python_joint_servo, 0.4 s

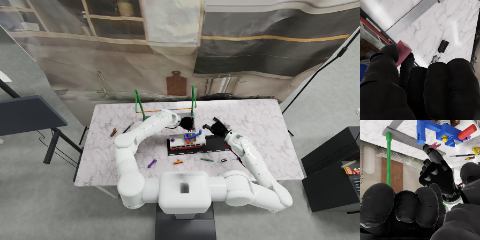R joints -103 -35 88 -119 -35 -19 9, 405 -153 261, -3 72 -69, -94 -26 -23, 45, tips -9 -133 203, -14 -177 193, -12 -132 120, 20 -127 119, 24 -145 107. L joints 20 -67 -1 -66 80 -39 20, 505 -42 142, -1 -1 -100, 27 -96 1, 12, tips -6 147 204, -2 160 189, -15 134 118, 3 130 110, 11 131 104. Camera -185 2 1382, 52 1 -85, -2 -100 -2
right.servo_j([-1.789, -0.616, 1.533, -2.082, -0.616, -0.326, 0.152])
right.gripper.move(0.045)
right.move_thumb(-0.009, -0.133, 0.203)
right.move_index(-0.014, -0.177, 0.193)
right.move_middle(-0.012, -0.132, 0.120)
right.move_ring(0.020, -0.127, 0.119)
right.move_little(0.024, -0.145, 0.107)
left.servo_j([0.350, -1.172, -0.021, -1.159, 1.394, -0.679, 0.344])
left.gripper.move(0.012)
left.move_thumb(-0.006, 0.147, 0.204)
left.move_index(-0.002, 0.160, 0.189)
left.move_middle(-0.015, 0.134, 0.118)
left.move_ring(0.003, 0.130, 0.110)
left.move_little(0.011, 0.131, 0.104)

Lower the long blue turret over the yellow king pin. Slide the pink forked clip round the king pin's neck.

right.gripper.move(0.048)
left.servo_j([0.351, -1.158, -0.016, -1.219, 1.396, -0.670, 0.301])
left.gripper.move(0.000)
left.move_index(-0.002, 0.161, 0.189)
left.move_ring(0.003, 0.130, 0.109)
